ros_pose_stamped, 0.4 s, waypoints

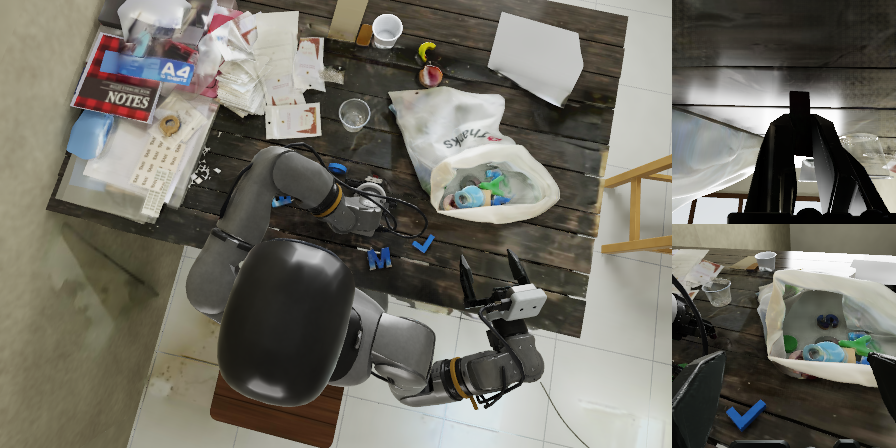R 168 -272 158, 89 39 -25, 39 -92 -7, 82. L 292 -51 32, 61 -3 -79, 0 100 -4, 10. Camera 60 -26 800, 15 4 -99, 26 -97 0
right_pose: {position: {x: 0.1677, y: -0.2722, z: 0.1583}, orientation: {x: -0.779, y: -0.135, z: -0.594, w: 0.147}}
right_gripper: {position: 0.0818}
left_pose: {position: {x: 0.2918, y: -0.0507, z: 0.0320}, orientation: {x: -0.007, y: 0.947, z: -0.017, w: 0.321}}
left_gripper: {position: 0.0100}

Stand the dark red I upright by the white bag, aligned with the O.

right_pose: {position: {x: 0.1677, y: -0.2722, z: 0.1583}, orientation: {x: -0.779, y: -0.136, z: -0.594, w: 0.147}}
left_pose: {position: {x: 0.2929, y: -0.0503, z: 0.0253}, orientation: {x: -0.004, y: 0.946, z: -0.007, w: 0.323}}
left_gripper: {position: 0.0000}
